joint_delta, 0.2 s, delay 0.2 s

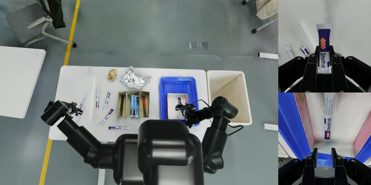R joints 79 -24 -51 100 -46 -30 -36, 343 -248 120, 53 -4 -85, -6 99 -9, 32. L joints -77 49 67 -68 68 1 -25, 269 490 120, 16 -7 -98, 35 94 0, 20. Camera 34 57 1351, 30 1 -95, 4 -100 0

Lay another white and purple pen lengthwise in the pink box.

R531524501529497517483512 L445490510427529495552480
